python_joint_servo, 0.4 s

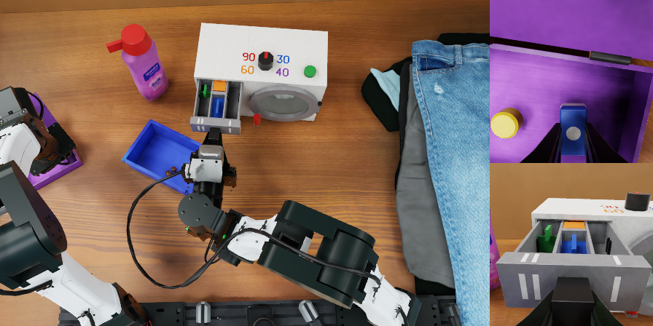R joints 64 126 56 66 70 3, 341 82 139, 99 -11 -1, -11 -99 1, 20. L joints 26 112 68 -31 -5 -13, 354 444 26, 21 20 -96, 65 -76 -1, 16. Camera 28 28 894, 33 -1 -95, -2 -100 0
right.servo_j([1.119, 2.193, 0.983, 1.153, 1.215, 0.049])
right.gripper.move(0.020)
left.servo_j([0.453, 1.946, 1.192, -0.537, -0.087, -0.220])
left.gripper.move(0.016)

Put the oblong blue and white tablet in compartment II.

right.gripper.move(0.000)
left.servo_j([0.452, 1.934, 1.207, -0.562, -0.088, -0.221])
left.gripper.move(0.011)
